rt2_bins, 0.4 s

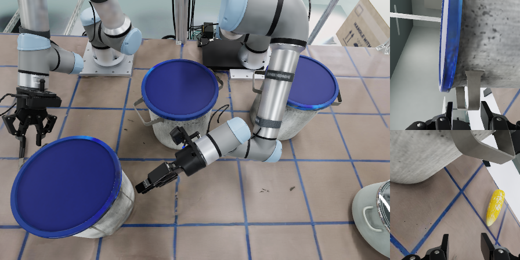R 558 -473 158, 76 -15 -64, 47 -56 68, 41. L 722 -96 230, 48 -86 -17, -16 10 -98, 37. Camera 867 4 795, -49 6 -87, 2 100 6

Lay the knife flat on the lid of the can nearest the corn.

0 107 72 77 205 165 91 139 128 128 128 128 128 128 150
